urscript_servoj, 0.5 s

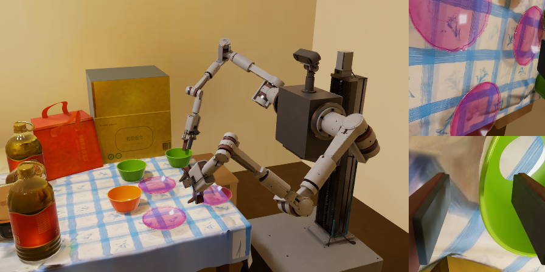R joints 37 37 -55 -104 99 49 -86, 504 -471 78, 28 6 -96, 75 61 26, 41. L joints -142 -74 106 -83 -67 99 -48, 725 254 207, 19 -69 -70, 16 -68 71, 78. Torso joints 387. Base. Camera 1088 1511 905, -31 -89 -34, -94 33 0
servoj([0.6537, 0.6535, -0.9518, -1.8151, 1.7254, 0.8495, -1.5083]) # right
rq_move(121) # right
servoj([-2.4845, -1.2908, 1.8451, -1.4480, -1.1680, 1.7280, -0.8297]) # left
rq_move(0) # left
set_torso([0.387])
set_base([0.000, 0.000, 0.0000])

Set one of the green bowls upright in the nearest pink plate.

servoj([0.6275, 0.6629, -0.9519, -1.8048, 1.7162, 0.8304, -1.4989]) # right
rq_move(255) # right
set_base([0.000, 0.000, 0.0001])
